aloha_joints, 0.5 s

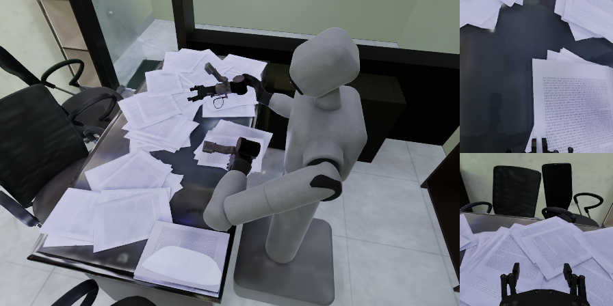R joints 1 26 19 -89 16 21 26, 559 -429 166, 96 11 -25, 12 -99 4, 71. L joints -59 13 101 -105 -130 -19 66, 303 -111 29, 35 -31 -88, 4 -94 35, 8. Camera 157 676 1005, 12 -66 -74, -98 -19 1
[-1.038, 0.230, 1.770, -1.824, -2.264, -0.338, 1.147, 0.12, 0.024, 0.453, 0.333, -1.561, 0.278, 0.363, 0.457, 1.00]

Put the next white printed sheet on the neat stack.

[-1.077, 0.289, 1.746, -1.924, -2.275, -0.342, 1.194, 0.00, 0.024, 0.453, 0.333, -1.561, 0.278, 0.363, 0.457, 1.00]
